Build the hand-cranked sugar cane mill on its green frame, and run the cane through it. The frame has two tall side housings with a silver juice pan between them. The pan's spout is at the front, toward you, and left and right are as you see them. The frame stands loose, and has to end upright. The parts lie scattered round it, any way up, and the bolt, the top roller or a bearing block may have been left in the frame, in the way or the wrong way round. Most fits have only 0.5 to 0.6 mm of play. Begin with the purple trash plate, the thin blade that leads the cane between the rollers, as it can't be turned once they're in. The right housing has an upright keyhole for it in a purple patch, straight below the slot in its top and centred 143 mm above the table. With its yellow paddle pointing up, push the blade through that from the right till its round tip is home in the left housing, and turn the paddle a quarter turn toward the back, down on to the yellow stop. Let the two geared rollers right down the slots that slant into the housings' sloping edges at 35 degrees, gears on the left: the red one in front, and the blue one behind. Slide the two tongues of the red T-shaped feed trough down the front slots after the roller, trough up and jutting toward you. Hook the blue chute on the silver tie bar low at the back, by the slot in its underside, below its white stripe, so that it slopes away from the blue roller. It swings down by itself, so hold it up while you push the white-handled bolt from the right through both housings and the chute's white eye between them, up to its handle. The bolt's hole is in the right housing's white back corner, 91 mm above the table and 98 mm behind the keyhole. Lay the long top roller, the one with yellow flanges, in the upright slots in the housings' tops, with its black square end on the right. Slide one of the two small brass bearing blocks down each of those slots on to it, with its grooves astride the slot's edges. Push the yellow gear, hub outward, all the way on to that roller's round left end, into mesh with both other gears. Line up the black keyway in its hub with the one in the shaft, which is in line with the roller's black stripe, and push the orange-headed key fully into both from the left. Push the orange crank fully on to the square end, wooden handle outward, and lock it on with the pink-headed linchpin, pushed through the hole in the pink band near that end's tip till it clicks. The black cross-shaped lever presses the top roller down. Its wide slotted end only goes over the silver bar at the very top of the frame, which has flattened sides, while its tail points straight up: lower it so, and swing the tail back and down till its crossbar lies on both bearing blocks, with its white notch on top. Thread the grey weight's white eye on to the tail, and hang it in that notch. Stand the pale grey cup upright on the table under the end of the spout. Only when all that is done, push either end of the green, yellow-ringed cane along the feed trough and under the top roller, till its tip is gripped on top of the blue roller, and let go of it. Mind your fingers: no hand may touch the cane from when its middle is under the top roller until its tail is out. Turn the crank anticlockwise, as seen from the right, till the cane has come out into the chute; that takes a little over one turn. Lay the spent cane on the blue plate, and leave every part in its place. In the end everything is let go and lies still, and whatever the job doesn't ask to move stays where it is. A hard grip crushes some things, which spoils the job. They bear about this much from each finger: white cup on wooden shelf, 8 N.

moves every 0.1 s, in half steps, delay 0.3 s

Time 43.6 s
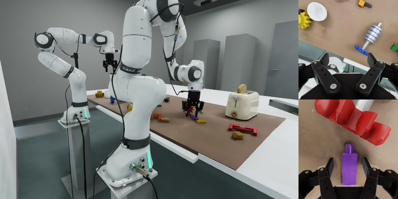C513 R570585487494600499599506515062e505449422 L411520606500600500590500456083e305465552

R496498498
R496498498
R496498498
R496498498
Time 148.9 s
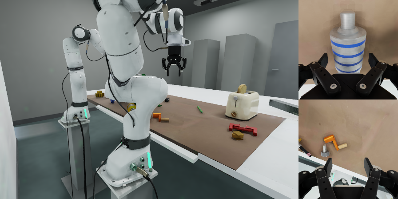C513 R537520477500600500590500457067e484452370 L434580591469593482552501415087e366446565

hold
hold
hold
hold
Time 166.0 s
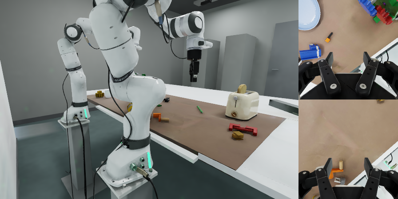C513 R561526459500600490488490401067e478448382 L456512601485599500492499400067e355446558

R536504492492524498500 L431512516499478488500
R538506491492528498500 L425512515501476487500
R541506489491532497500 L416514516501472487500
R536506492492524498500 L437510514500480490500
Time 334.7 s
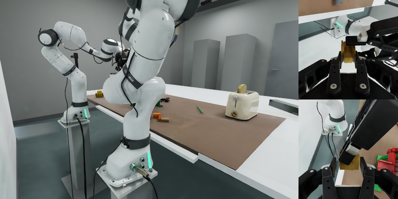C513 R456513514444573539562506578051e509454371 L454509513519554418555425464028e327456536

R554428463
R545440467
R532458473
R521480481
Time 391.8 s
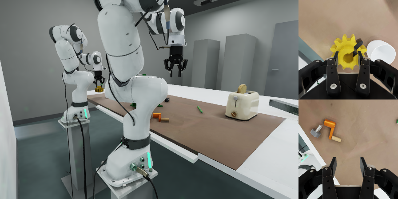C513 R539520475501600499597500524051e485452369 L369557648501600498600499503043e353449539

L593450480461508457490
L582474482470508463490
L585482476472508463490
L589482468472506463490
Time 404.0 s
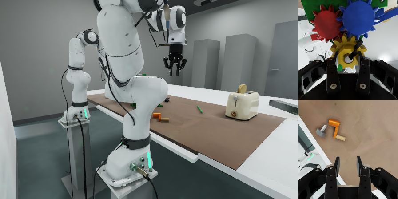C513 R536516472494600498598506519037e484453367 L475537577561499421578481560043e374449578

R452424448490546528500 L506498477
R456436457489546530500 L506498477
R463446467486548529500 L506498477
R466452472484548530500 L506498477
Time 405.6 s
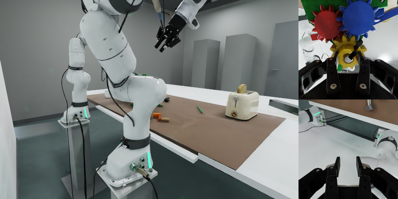C513 R511484451440579510559552438036e474455366 L475537577561499421578481560043e374449578

R496516522473542538500 L506498477
R495520525473542538500 L506498477
R496522527472542541500 L506498477
R497524531472540541500 L506498477
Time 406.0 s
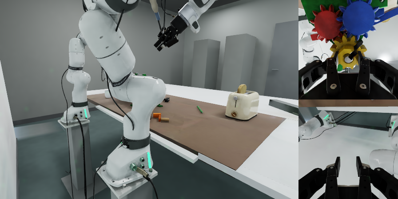C513 R509482453430570515536553423036e472453369 L475537577561499421578481560043e374449578

R501530536472540541500 L506498477
R504534541472540541500 L506498477
R507540546472540541500 L506498477
R507544549472540541500 L506498477
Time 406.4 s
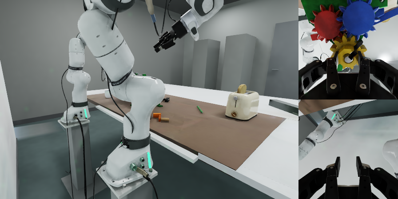C513 R508483457422558523509547412036e471452372 L475537577561499421578481560043e374449578

R509548552472540541500 L506498477
R509550555471540542500 L506498477
R509554559471538542500 L506498477
R509556562469536540500 L506498477
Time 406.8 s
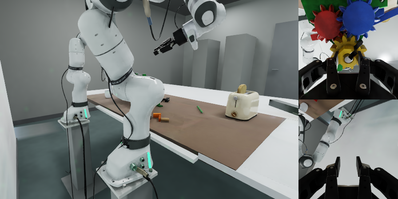C513 R507487462417545532484536408036e470451375 L475537577561499421578481560043e374449578

R511562565471536542500 L506498477
R512566567471536542500 L506498477
R514570570470536545500 L506498477
R517574571470534545500 L506498477
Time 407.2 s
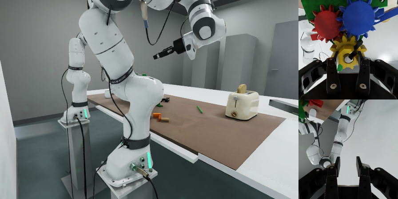C513 R508492470416534542463521410036e470450378 L475537577561499421578481560043e374449578

R518576572472532544500 L506498477
R520580576472532544500 L506498477
R515564557477522533500 L506498477
R517566556478520532500 L506498477
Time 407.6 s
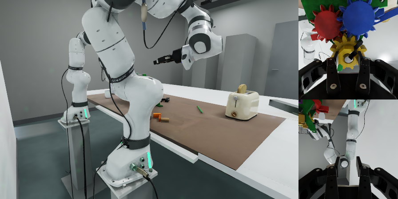C513 R510500480418522553446502416036e473449382 L475537577561499421578481560043e374449578

R519568560479520534500 L506498477
R519564560480520531500 L506498477
R517574564480520531500 L506498477
R518578568480518531500 L506498477
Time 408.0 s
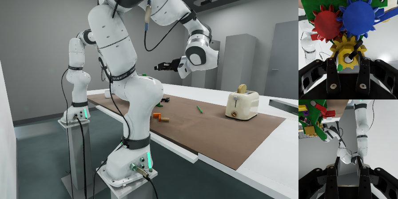C513 R512508489422514561437486424036e477447387 L475537577561499421578481560043e374449578

R517580571481518532500 L506498477
R517584574479516534500 L506498477
R518588575479516534500 L506498477
R519590577479516534500 L506498477
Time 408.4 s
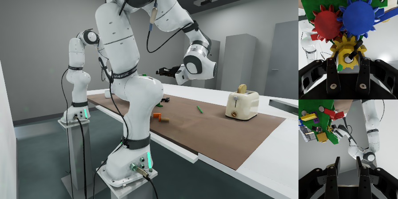C513 R515514496427509568432474431036e482445392 L475537577561499421578481560043e374449578

R514572559484510526500 L506498477
R510570561484508523500 L506498477
R510564564485508520500 L506498477
R508562568485508520500 L506498477
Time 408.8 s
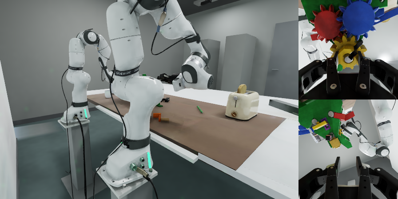C513 R518525507434502575431459440036e492445402 L475537577561499421578481560043e374449578

R502556559485506517500 L506498477
R492544552487502513500 L506498477
R487534545490500510500 L506498477
R484526540490500507500 L506498477
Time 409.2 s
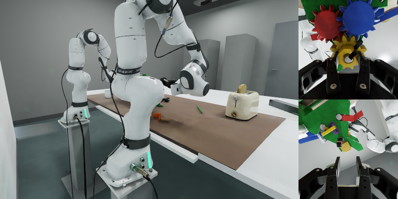C513 R519532515438499579432450446036e498446409 L475537577561499421578481560043e374449578

R483522539492498506500 L506498477
R484520533492498506500 L506498477
R484520530492498506500 L506498477
R486522529492498506500 L506498477
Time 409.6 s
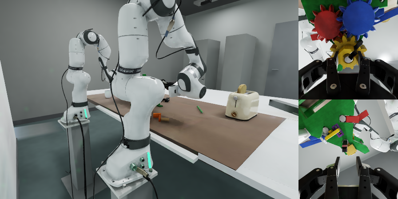C513 R518534520440498580433448448036e500446413 L475537577561499421578481560043e374449578

R486524529492498506500 L506498477
R488524528491498504500 L506498477
R491524523491498504500 L506498477
R494522519491498504500 L506498477
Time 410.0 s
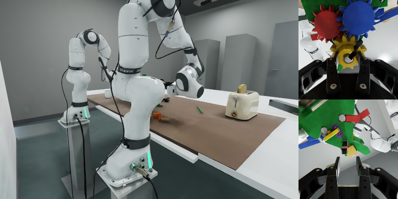C513 R516534523440497580433447448036e500446414 L475537577561499421578481560043e374449578

R496520515492500506500 L506498477
R497520514493500505500 L506498477
R496522512493498505500 L506498477
R494522512493498505500 L506498477
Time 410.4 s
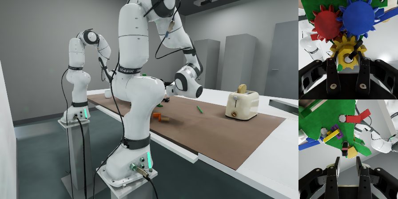C513 R515534524439498580433447448036e500447415 L475537577561499421578481560043e374449578

R495520511493498505500 L506498477
R497514509 L506498477
R500506507 L506498477
L506498477
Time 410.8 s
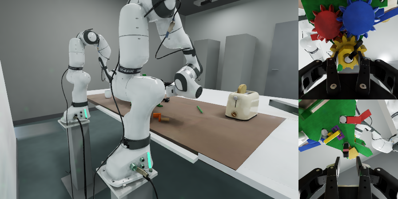C513 R515536525440498580434445449036e501447416 L475537577561499421578481560043e374449578

R503496501 L506498477
R501496497 L506498477
R499496496 L506498477
R499498496 L506498477
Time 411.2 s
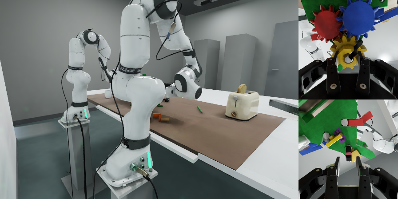C513 R514537526439499579435444449036e502447417 L475537577561499421578481560043e374449578

R499498496 L506498477
R499498496 L506498477
R499498496 L506498477
R499498496 L506498477
R499498496 L506498477
R499498496 L506498477
R499498496 L506498477
R499498496 L506498477
R499498496 L506498477
R499498496 L506498477
R499498496 L506498477
R488498508501500497500 L506498477
R482498520 L506498477
R477498526502500496500 L506498477
R473498528 L506498477
R473500528 L506498477
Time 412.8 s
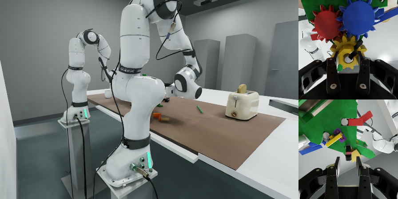C513 R514537527439499579435444449036e502447417 L475537577561499421578481560043e374449578

R479502526 L506498477
R481502525 L506498477
R484502526 L506498477
R482502527 L506498477
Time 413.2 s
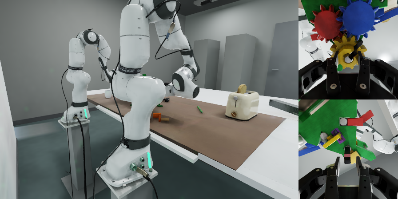C513 R512537529439499579435444449036e501447417 L475537577561499421578481560043e374449578

R484502526 L506498477
R489502522 L506498477
R492502520 L506498477
R497502517 L506498477
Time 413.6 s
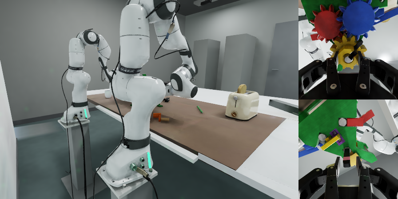C513 R510537531439499580435444449036e500447418 L475537577561499421578481560043e374449578

R497502517 L506498477
R497502517 L506498477
R496502515 L506498477
R496502515 L506498477
R498504511 L506498477
